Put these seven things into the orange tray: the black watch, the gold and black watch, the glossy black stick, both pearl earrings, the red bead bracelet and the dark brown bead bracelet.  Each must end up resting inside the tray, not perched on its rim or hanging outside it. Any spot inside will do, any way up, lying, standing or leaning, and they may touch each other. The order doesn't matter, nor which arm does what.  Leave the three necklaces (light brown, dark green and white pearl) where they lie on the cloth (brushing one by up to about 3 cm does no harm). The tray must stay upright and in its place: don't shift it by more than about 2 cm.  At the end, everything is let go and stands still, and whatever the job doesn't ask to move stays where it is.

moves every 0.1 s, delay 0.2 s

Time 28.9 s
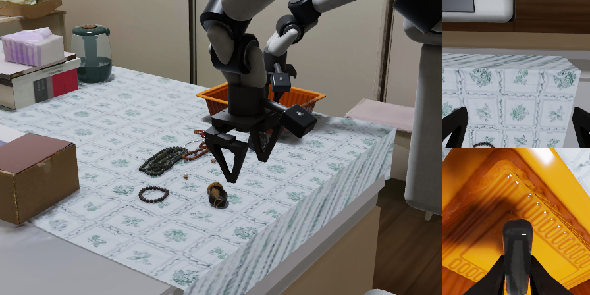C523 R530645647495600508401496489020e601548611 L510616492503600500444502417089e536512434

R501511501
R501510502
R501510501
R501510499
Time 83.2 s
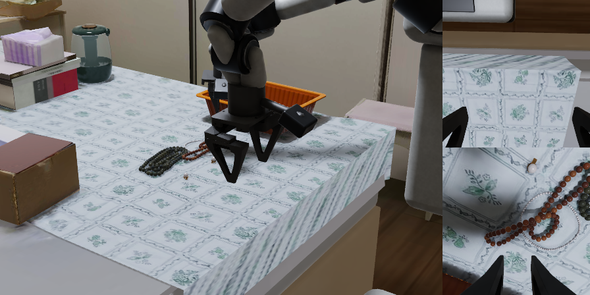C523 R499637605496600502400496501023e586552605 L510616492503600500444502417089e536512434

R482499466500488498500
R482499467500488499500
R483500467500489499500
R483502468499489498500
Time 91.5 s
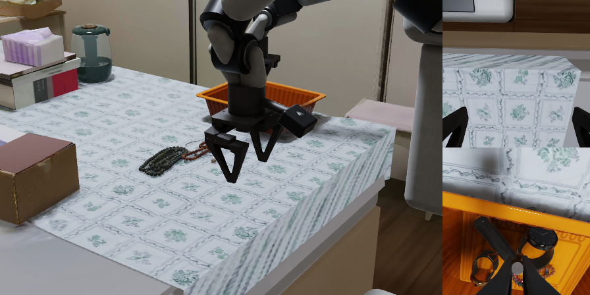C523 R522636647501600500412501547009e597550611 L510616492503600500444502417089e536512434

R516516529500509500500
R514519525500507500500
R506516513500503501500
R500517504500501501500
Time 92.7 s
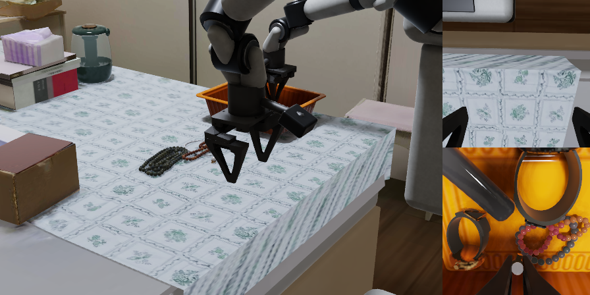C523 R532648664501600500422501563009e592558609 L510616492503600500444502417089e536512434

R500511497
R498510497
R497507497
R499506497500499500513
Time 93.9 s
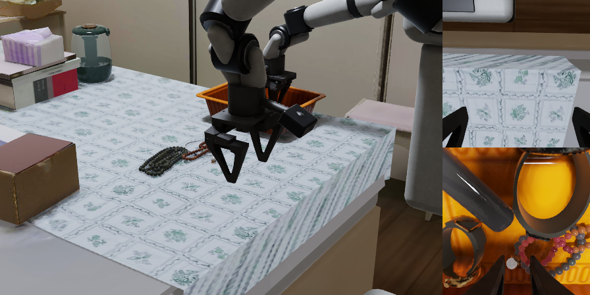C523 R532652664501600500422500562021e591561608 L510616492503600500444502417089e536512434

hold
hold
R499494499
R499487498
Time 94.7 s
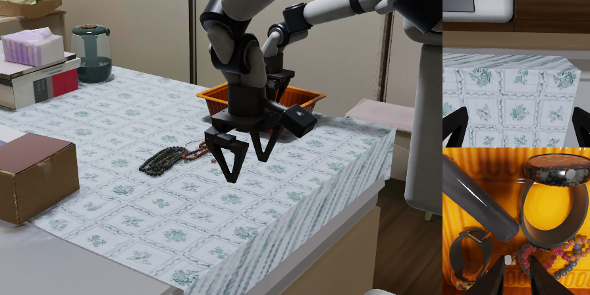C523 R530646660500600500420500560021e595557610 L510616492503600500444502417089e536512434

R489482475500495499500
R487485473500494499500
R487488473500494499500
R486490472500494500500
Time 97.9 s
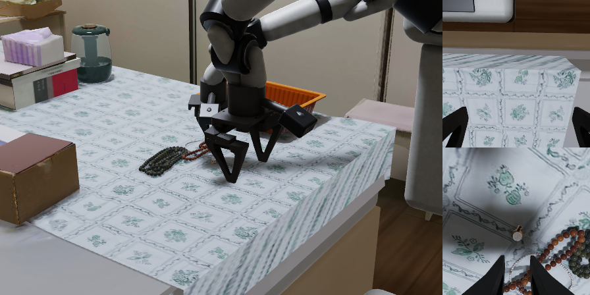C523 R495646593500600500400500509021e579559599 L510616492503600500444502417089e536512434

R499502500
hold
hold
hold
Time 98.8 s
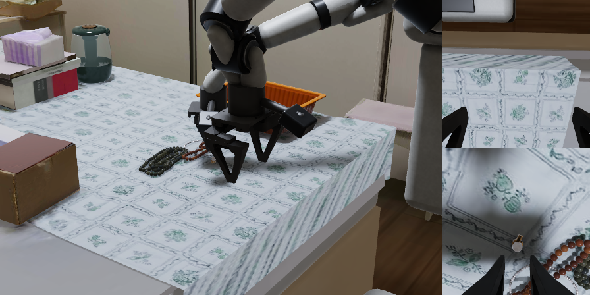C523 R496652592500600500401500510021e577562598 L510616492503600500444502417089e536512434

R499510500
R498503502501501500488
R498500501500501500488
R499500500500501500494
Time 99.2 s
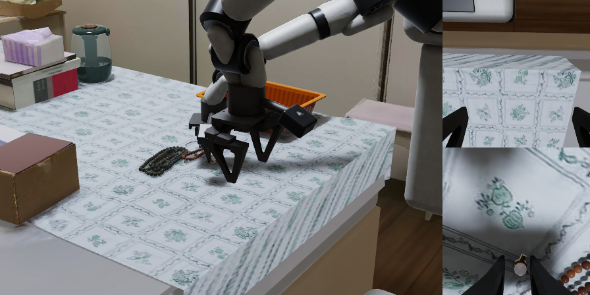C523 R496656592501600501401501513016e577565596 L510616492503600500444502417089e536512434

hold
hold
hold
hold
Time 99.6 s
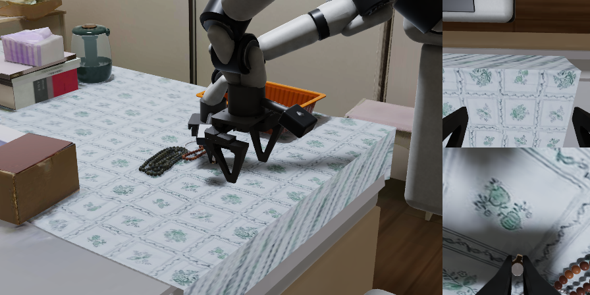C523 R496656592501600500401501513009e576565596 L510616492503600500444502417089e536512434

R499494501
R499488501
R500474501
R500462501
R501462505
R503470505
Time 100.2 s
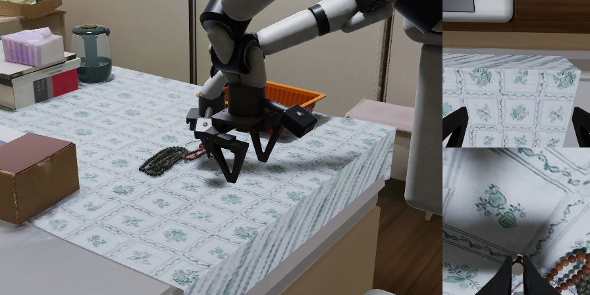C523 R494648591499600500401499513009e577562598 L510616492503600500444502417089e536512434

R505485503
R504494502
R505499501
R504500500
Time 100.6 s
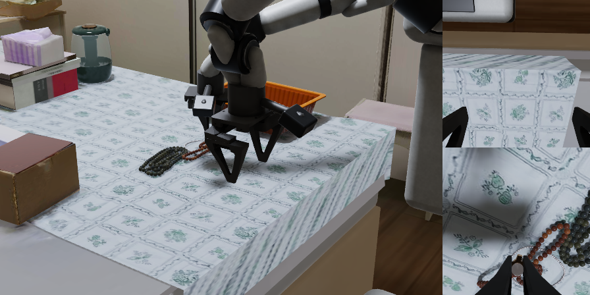C523 R494641592499600501401499514009e578557600 L510616492503600500444502417089e536512434

R504500501
R504499501
R503499501
hold
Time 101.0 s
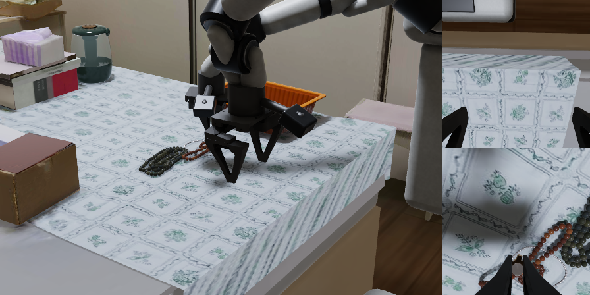C523 R495641592500600500401500514009e579557600 L510616492503600500444502417089e536512434

hold
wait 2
R501495504
R501489507500501501500
R503487520501504502500
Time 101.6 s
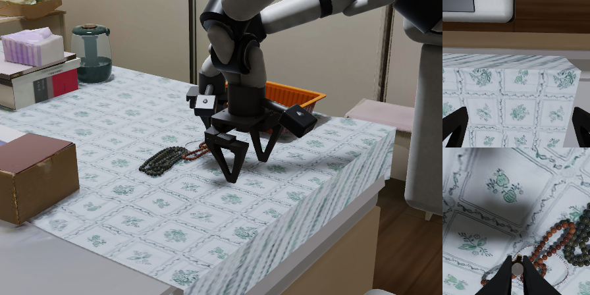C523 R495640592500600500401500514009e579556601 L510616492503600500444502417089e536512434

R504487530502507503500
R505490539502509504500
R505493539502510505500
R505496538502510505500
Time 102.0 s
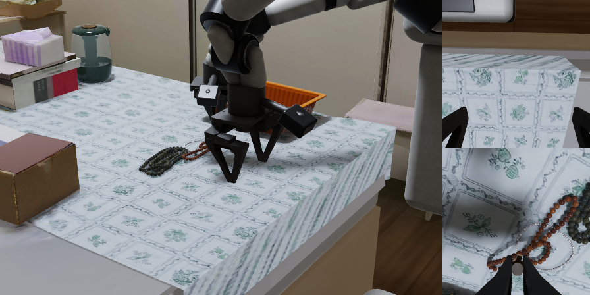C523 R498636602499600502402498521009e583554603 L510616492503600500444502417089e536512434

R505497537502510504500
R505499537502511505500
R506501538503512505500
R508504540502512504500
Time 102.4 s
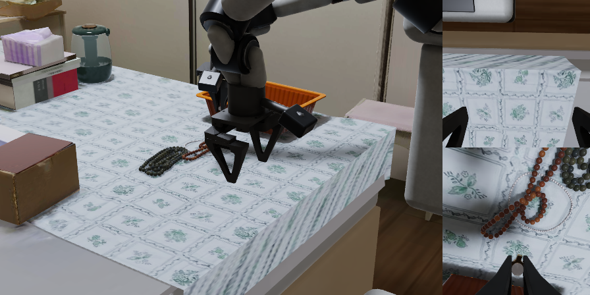C523 R499633615493600505406491533009e587553606 L510616492503600500444502417089e536512434

R507503539502512504500
R507502539502512505500
R507503537502512505500
R508504538502512504500
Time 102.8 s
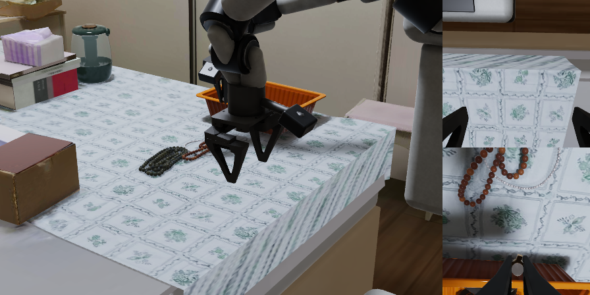C523 R501633630488599510413485547009e590553607 L510616492503600500444502417089e536512434

R508505538502512504500
R508507538503511504500
R508508537503511504500
R508512536502510504500
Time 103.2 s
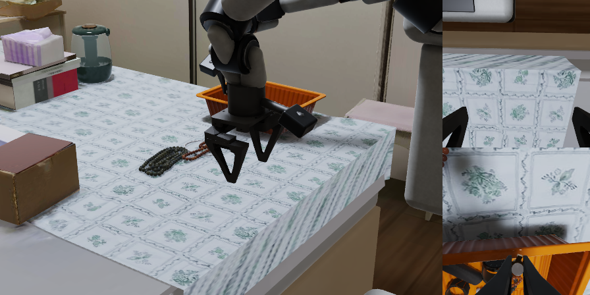C523 R504634645485598515423479560009e591555608 L510616492503600500444502417089e536512434

R506514535503510504500
R504520529502508504500
R501524522501506503500
R500519512501504502500
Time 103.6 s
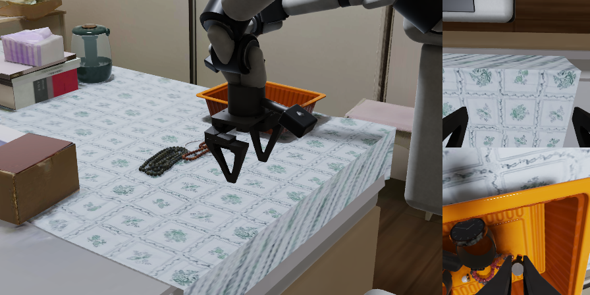C523 R508638660483596521435473571009e589558607 L510616492503600500444502417089e536512434

R498518505
R496518503501500502500
R498519504501501501500
R500519502
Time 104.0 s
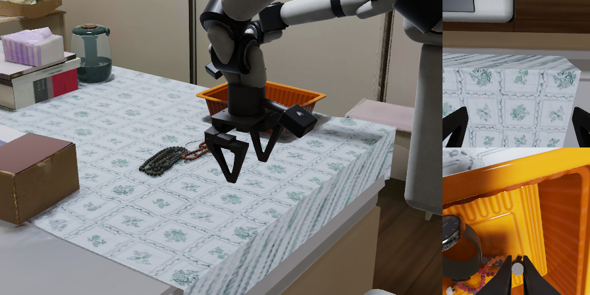C523 R509644666481596522439471573009e585562605 L510616492503600500444502417089e536512434

R498514500
R496511498
R497510498
R498511497
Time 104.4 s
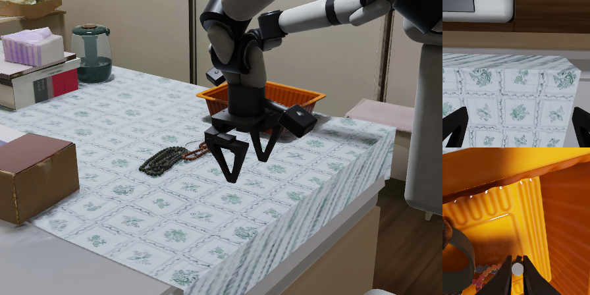C523 R509648667482596523440471574009e581564602 L510616492503600500444502417089e536512434

R498511497
R498511497
R498511496
R499510496
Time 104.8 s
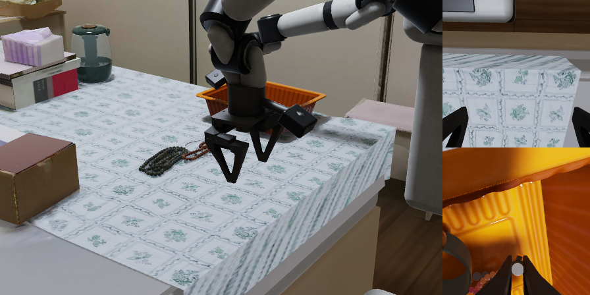C523 R509650668482596523440471574009e579565601 L510616492503600500444502417089e536512434

R499507496500499500513
R500505496500500500513
R500504497500500500508
R500503500
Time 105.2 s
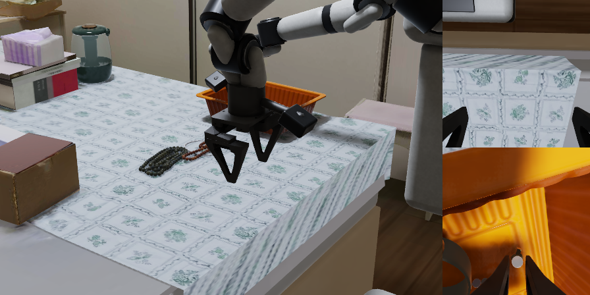C523 R509652667482596523439471574021e579567601 L510616492503600500444502417089e536512434

R500502501
R500503498
R499504496
R499502498
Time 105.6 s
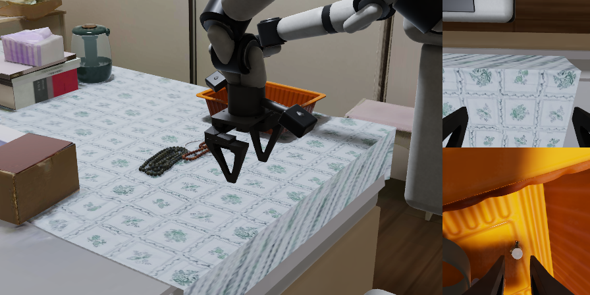C523 R509652667482596524439470574021e578567601 L510616492503600500444502417089e536512434

hold
hold
hold
hold
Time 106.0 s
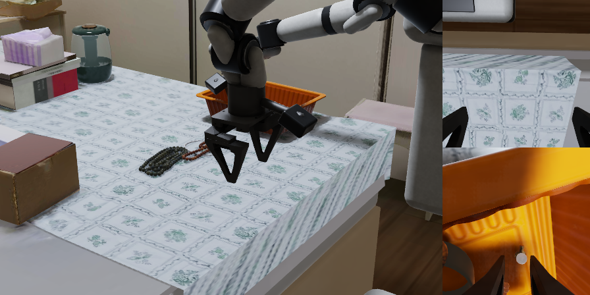C523 R509653667482596523439471574021e579566601 L510616492503600500444502417089e536512434

R500493500
R500486500
R501471505
R503459511
R503454510501499499540
R504455506499496497540
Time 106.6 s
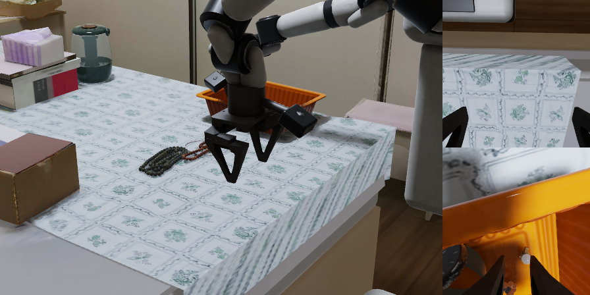C523 R508647664481596521439472574021e581561603 L510616492503600500444502417089e536512434

R511461499496492494540
R515464492494490492531
R520469487494489492519
R523473484494489492507
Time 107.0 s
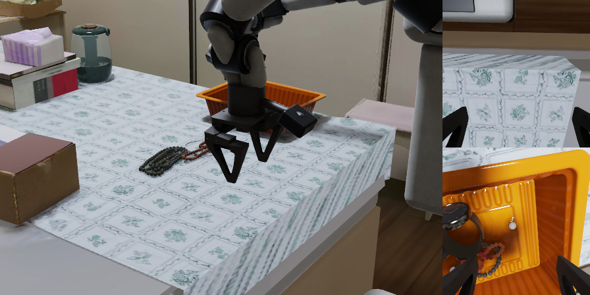C523 R511633662486598514430480568078e588552607 L510616492503600500444502417089e536512434

R523480484494490492500
R520486489496493494500
R515490490497495496500
R512492491497496496500
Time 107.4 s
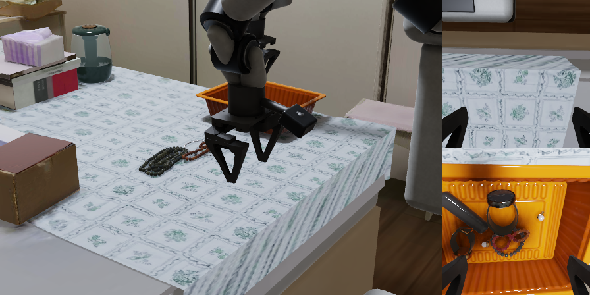C523 R517625656494600506419492559085e595546610 L510616492503600500444502417089e536512434

R509493495498498497500
R507493496499498498500
R508495495499498498500
R508495495499498498500
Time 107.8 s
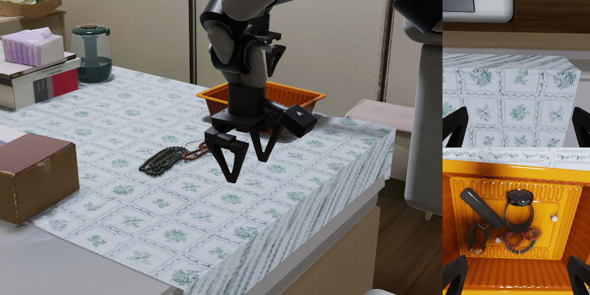C523 R520623653497600503417496555085e598543611 L510616492503600500444502417089e536512434

R507495497
R506495497499499498500
R506495496499498498500
R507496495499498498500e507499502
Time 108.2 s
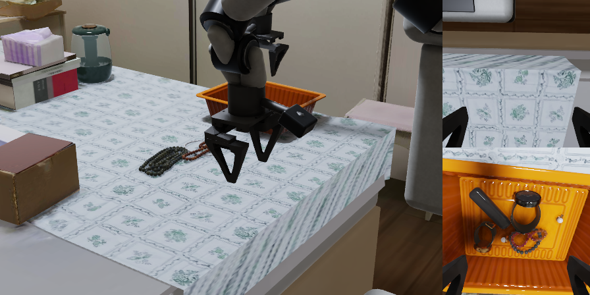C523 R522623651498600502416497554085e600542611 L510616492503600500444502417089e536512434

R506496497
R505497501
R506500503
R505500502
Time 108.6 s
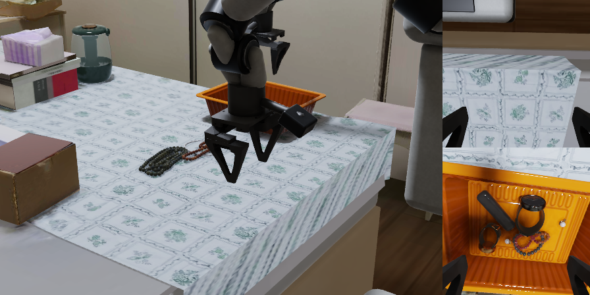C523 R522621649498600500414498552085e601542611 L510616492503600500444502417089e536512434

R504500502
R503500502
hold
hold
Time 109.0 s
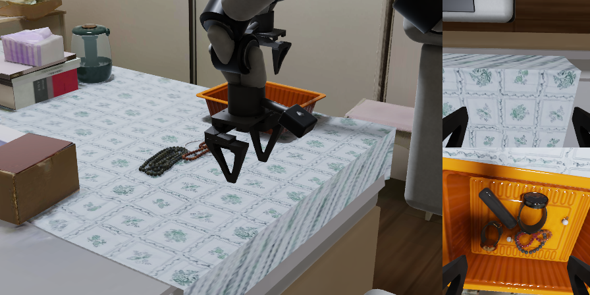C523 R523621650499600501414499552085e601541611 L510616492503600500444502417089e536512434

hold
hold
hold
hold
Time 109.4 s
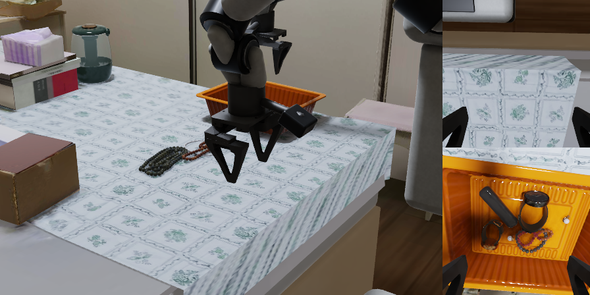C523 R524621650500600501415499552085e601541611 L510616492503600500444502417089e536512434

hold
hold
hold
hold
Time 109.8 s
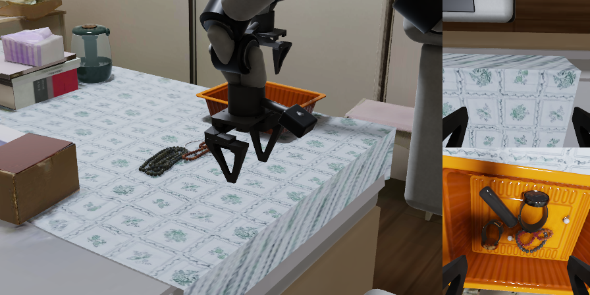C523 R524621650500600501415499552085e601541612 L510616492503600500444502417089e536512434

hold
hold
hold
hold
